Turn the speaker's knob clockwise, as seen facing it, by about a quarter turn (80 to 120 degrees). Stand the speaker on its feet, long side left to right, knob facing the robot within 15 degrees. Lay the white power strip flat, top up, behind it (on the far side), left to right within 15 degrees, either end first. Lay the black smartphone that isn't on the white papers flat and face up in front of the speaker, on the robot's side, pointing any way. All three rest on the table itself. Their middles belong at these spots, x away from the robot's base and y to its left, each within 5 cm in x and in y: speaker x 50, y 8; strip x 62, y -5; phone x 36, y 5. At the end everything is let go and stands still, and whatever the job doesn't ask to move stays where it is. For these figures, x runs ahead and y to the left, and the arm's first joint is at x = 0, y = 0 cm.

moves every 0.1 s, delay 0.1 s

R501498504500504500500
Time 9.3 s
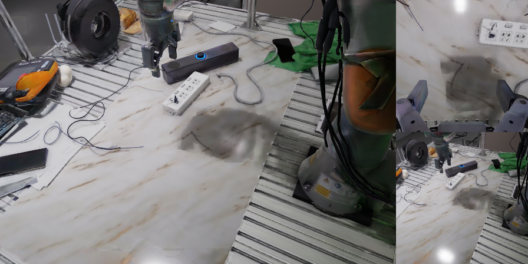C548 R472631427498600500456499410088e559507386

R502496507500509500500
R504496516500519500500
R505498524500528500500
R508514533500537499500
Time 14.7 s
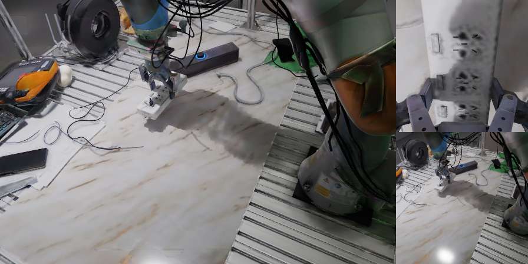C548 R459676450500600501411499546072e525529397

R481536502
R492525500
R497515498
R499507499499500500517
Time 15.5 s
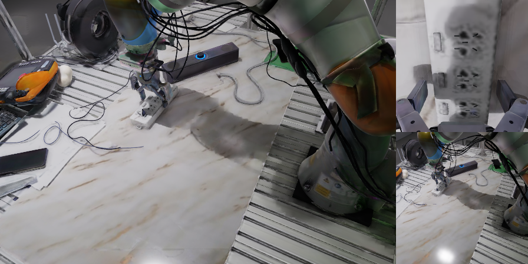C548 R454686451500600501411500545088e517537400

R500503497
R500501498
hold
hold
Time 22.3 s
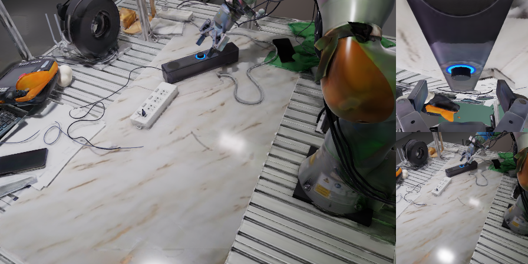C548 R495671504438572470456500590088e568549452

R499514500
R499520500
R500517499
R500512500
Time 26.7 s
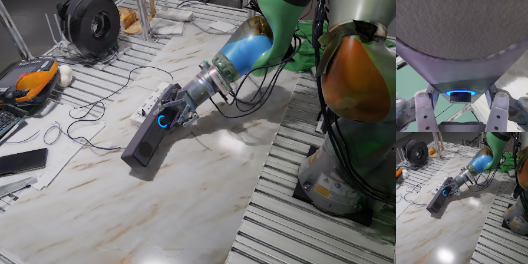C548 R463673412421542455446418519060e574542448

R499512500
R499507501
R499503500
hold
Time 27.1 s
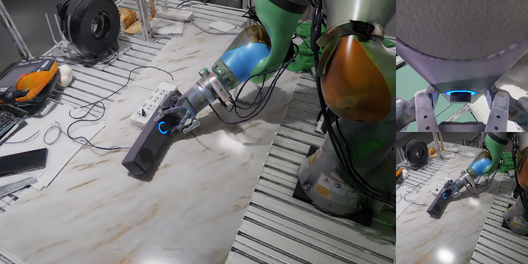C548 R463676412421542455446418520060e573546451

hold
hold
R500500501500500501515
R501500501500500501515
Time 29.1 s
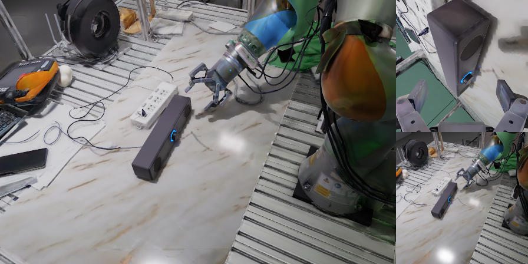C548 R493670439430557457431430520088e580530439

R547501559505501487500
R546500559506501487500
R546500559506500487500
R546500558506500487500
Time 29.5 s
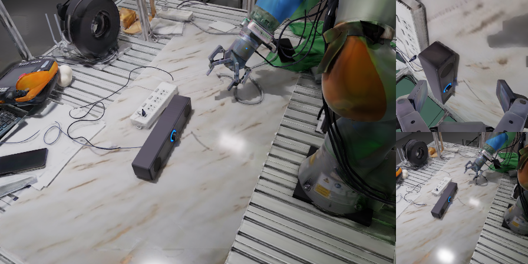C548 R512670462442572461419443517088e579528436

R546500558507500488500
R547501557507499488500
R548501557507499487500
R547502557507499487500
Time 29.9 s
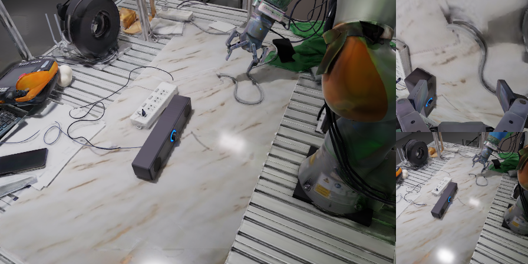C548 R534670487458585469409459511088e577530438

R547501556507498488500
R547502556507498488500
R547502556508498488500
R547502555508497488500
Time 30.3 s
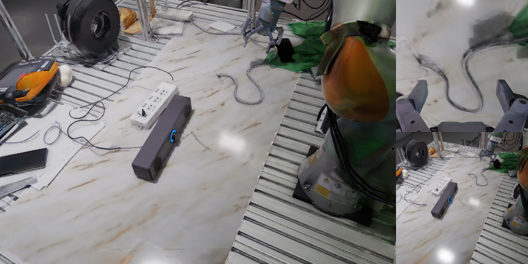C548 R552670510474594478403475504088e575536443

R548502555508497488500
R548503555508497488500
R546508553508496488500
R545513551508496489500
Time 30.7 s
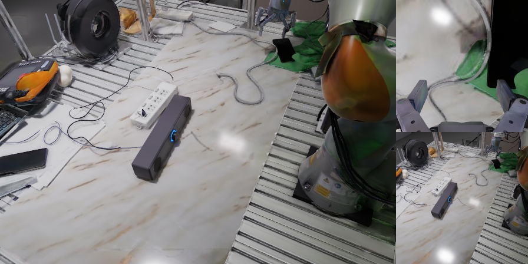C548 R569671529490599487401489498088e575543449

R536525540507497491500
R530533531505498493500
R518529516502498496500
R511521508
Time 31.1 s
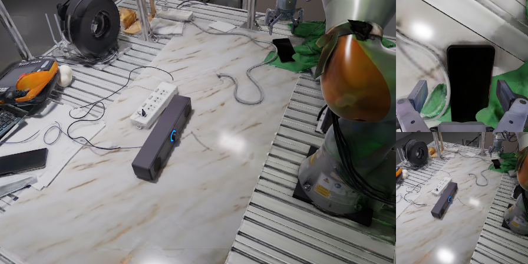C548 R580681542499600494400499494088e575551454

R506509503
R504503501
R502500501
R502500501
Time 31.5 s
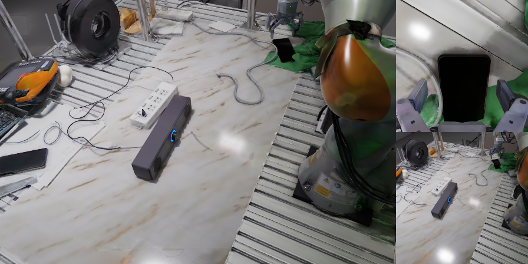C548 R581683543500600495400499493088e575554456

R502500501
R502500500
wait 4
R501501500
R500502500
R500503500
R500504500500500499500
R500504499
R499504499
R499504499
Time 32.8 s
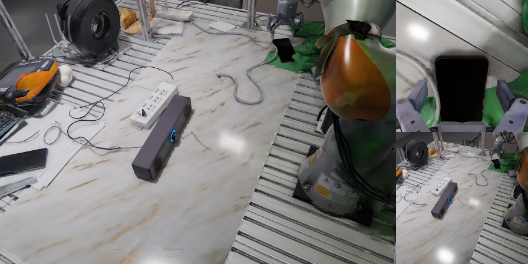C548 R581684543501600495400500493088e575554456

R499503499
R499503499
R499504499
R499504499
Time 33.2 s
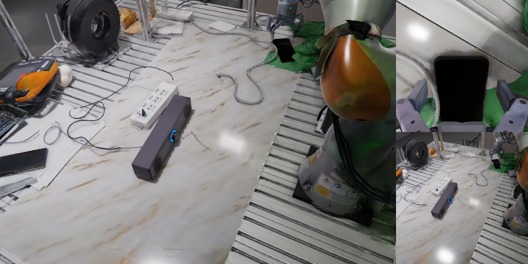C548 R581685543501600495400500493088e575555456

R499504499
R499504500
R499504500
R499504500
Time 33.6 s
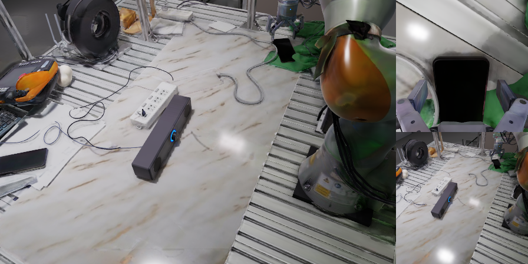C548 R582686543501600494400500493088e575555456

R498503500
R498503500
R498504499
R498504499
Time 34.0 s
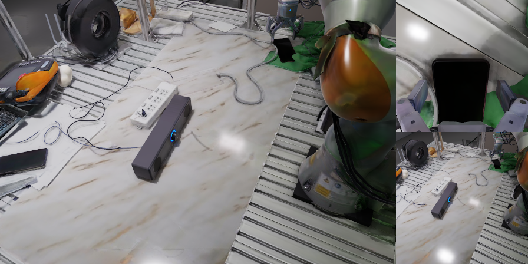C548 R582687543501600495400501493088e574556457

R498504499
R498504499
R498504499
R498503500
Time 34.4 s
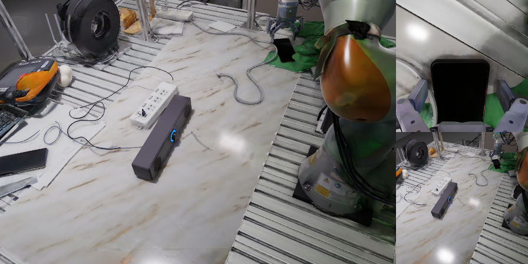C548 R582688543501600495400501493088e574556457

R498504500
R498504500
R498504500
R497503500
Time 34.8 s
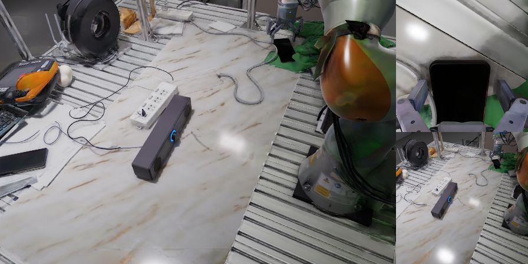C548 R582689543501600495400501493088e574557457

R497502500
R497501500
R497501500
R498501500
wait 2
R499500500501499500464
R499501500501499500464
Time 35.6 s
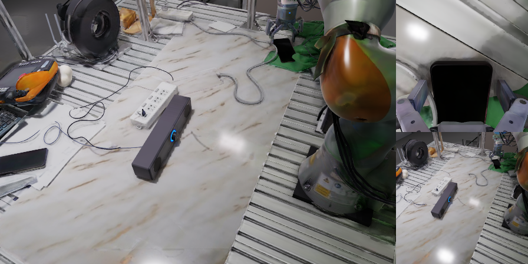C548 R581690543501600495400500493079e574557457

R499500498500500500466
R500497499500500500479
R500498499500500500479
R500498500500500500479
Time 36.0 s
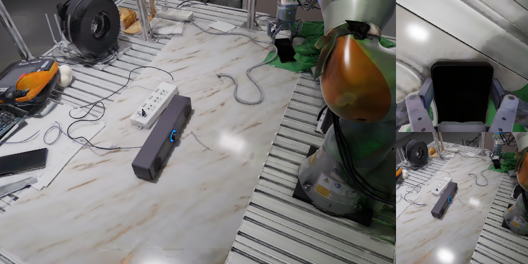C548 R581689543501600495400500493073e574556457

R503496500
R506492500
R508486502
R509481502
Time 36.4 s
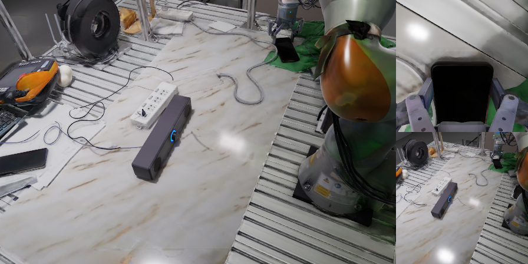C548 R582686542500600494400500493073e575554456

R507475502
R506470502
R504479503
R504491503
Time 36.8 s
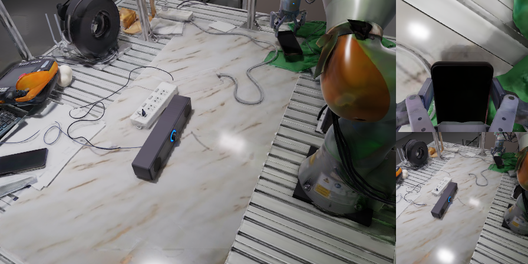C548 R583678543500600495400500493073e576552455

R504499500
R504499500
R503499500
R502499500
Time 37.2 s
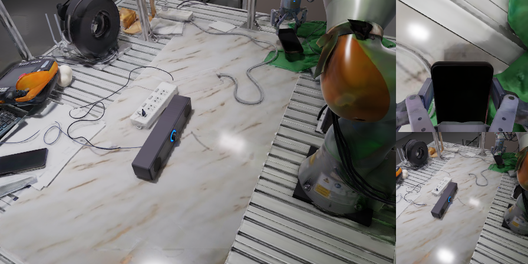C548 R584678543501600495400500493073e576551454

hold
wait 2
R496498495500499500490
R492496489500498500490
R481493475500496500490
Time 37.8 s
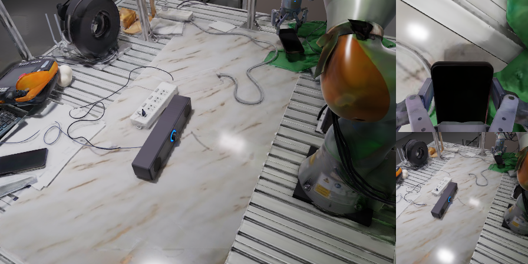C548 R583677541501600495400501492073e575547452

R472490463500495501490
R462491449499493501490
R457494442500491500490
R452497436500491501490
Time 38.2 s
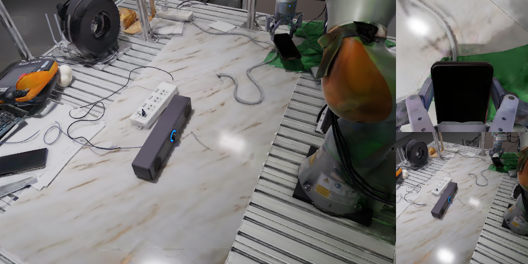C548 R570675520502600496402501482073e569533439

R452497435499491501490
R454497436499491500490
R453497436500491500490
R453498436500491501490
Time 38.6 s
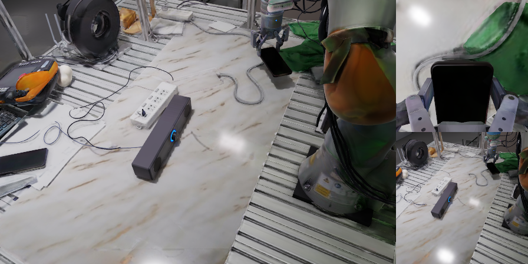C548 R555675498502600496404501472073e563523425

R454498436499491501490
R455498436499490500490
R454498436500490500490
R454498436500490501490
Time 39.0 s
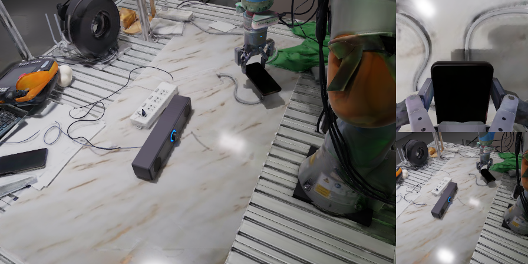C548 R536675470503600496409501459073e560514409

R455499435499490501490
R455499436499490500490
R455499436500490500490
R455499436500490500490
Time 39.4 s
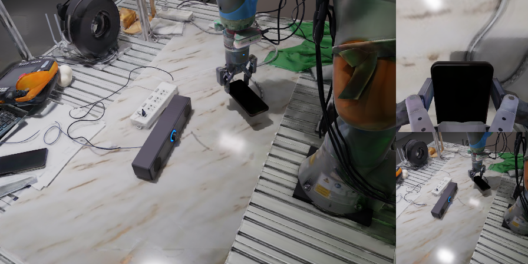C548 R521675449503600496413501451073e557511399

R456500435500490500490
R456501435500489501490
R457502435499489500490
R462513442499491500490
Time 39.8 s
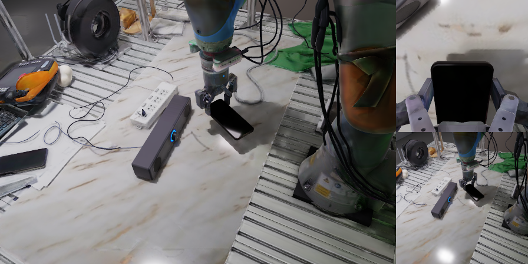C548 R505675424503600496420500441073e553510390

R465523449500492500490
R479530462500494499490
R486532473499495499490
R495523486
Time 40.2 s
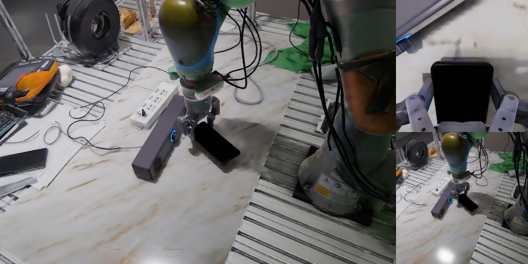C548 R494685410503600497425500434073e545513388

R499513493
R499506497500500500515
R499503497500500500515
R500502497499499500515
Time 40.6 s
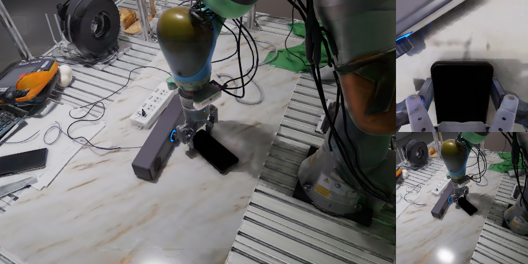C548 R494688408503600497425500434084e541515389

R500501498499500500507
R500501498
R500501498
hold
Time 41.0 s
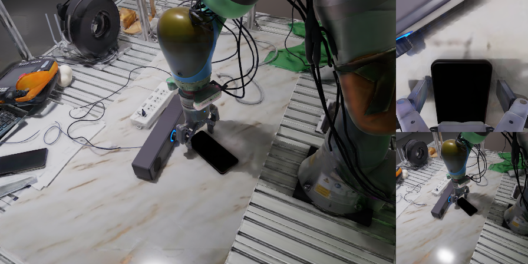C548 R494688408503600496425500434088e541515389

hold
R500493500
R500487500
R498471501
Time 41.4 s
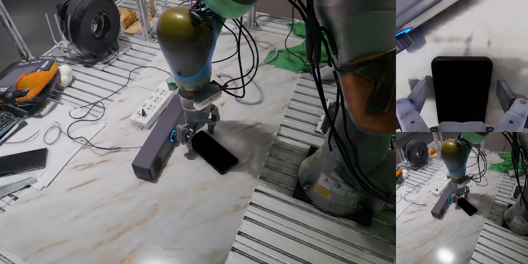C548 R494687408504600496425500434088e544513388

R498458501
R494451503
R494451503
R495463504
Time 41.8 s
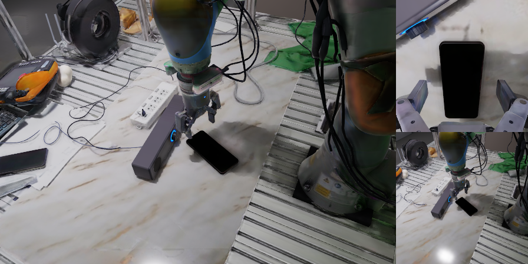C548 R495670407505600495425500434088e553508384

R496475504
R498488503
R498495503
R500499503
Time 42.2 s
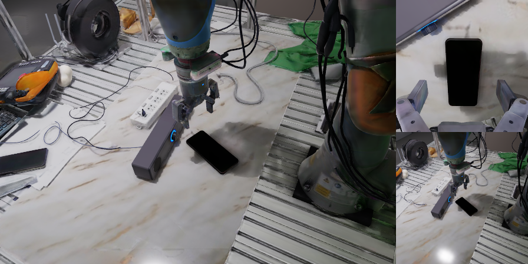C548 R494664407503600495425500434088e558506382

R500499502
R500499502
hold
hold
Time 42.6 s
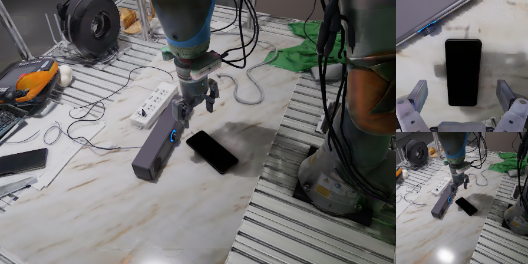C548 R494664408503600496425500434088e558506382

hold
hold
hold
hold
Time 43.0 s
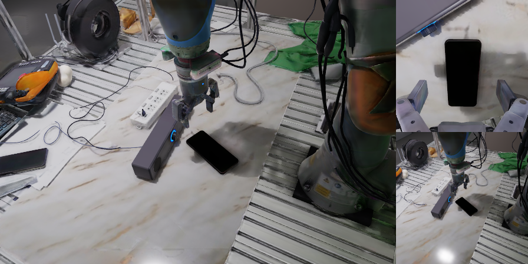C548 R494664408503600496425500434088e558506382

hold
hold
hold
hold
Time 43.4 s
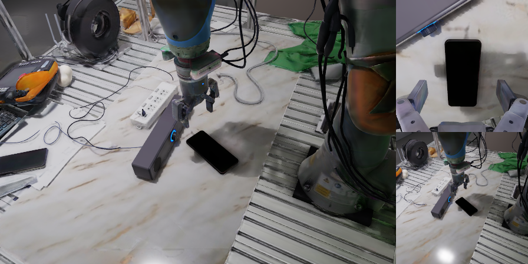C548 R494664408503600496425500434088e558506382

done
